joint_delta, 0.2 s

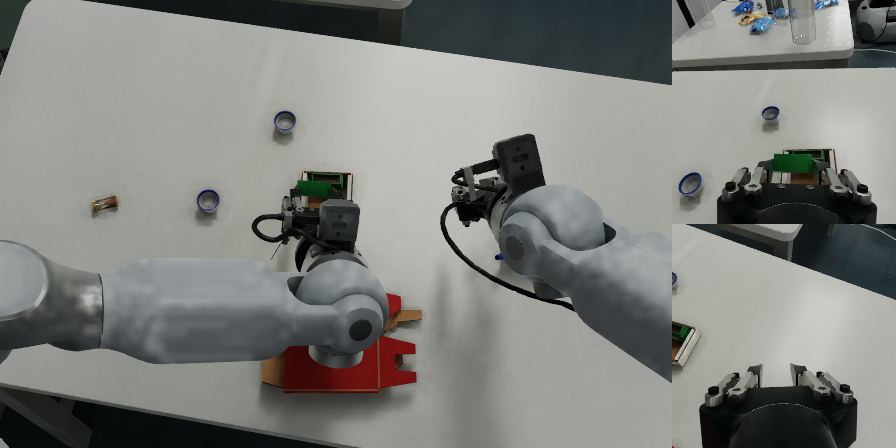R joints 44 45 -97 95 121 -26 24, 624 -183 99, 54 19 -82, 34 -94 0, 31. L joints -20 -76 80 -88 -121 -4 -76, 622 15 61, 74 14 -66, 7 -99 -13, 43. Camera 104 -50 1204, 38 3 -92, 7 -100 0

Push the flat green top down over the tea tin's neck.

R500500500500500500500501 L505468493559492519519493
